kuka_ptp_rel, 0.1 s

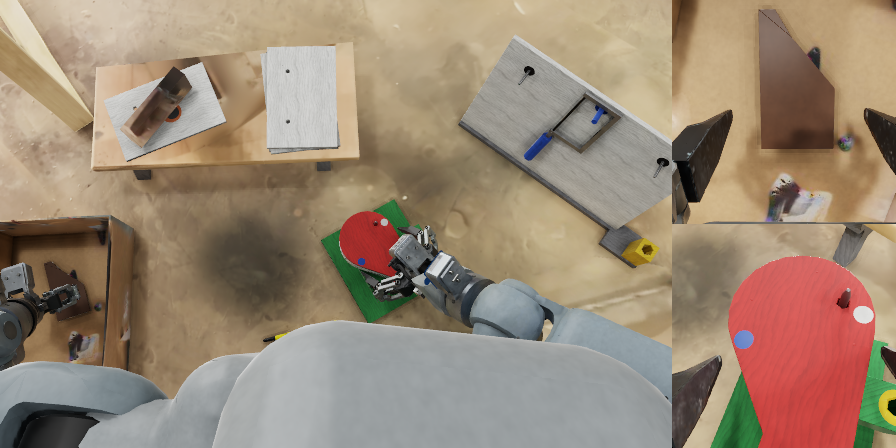R joints -55 39 -39 113 33 -23 9, 271 -20 154, 37 56 -74, 83 -55 0, 100. L joints 89 -4 22 -90 -111 -10 -8, 137 571 68, 27 14 -95, 43 -90 -1, 83. Camera 103 41 1190, 20 2 -98, 11 -99 0

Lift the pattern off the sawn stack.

R: PTP_REL {A1 0.05, A2 -0.09, A3 -0.01, A4 0.09, A5 0.08, A6 0.00, A7 -0.02}
R: GRIP(97.3)
L: GRIP(84.2)
